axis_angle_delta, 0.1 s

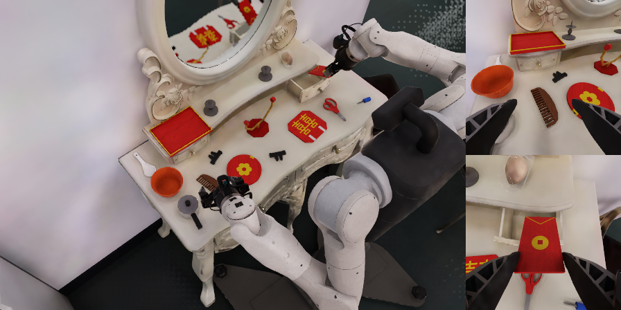R 437 -321 276, 42 2 -91, 2 -100 -1, 61. L 352 294 250, 77 -24 -59, -28 -96 2, 82. Camera -124 614 1357, 41 -33 -85, -63 -77 0

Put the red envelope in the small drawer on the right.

right position: 0.3 0.7 0.2; rotation: 0.04 0.96 -0.27 1.4; gripper: 2.1
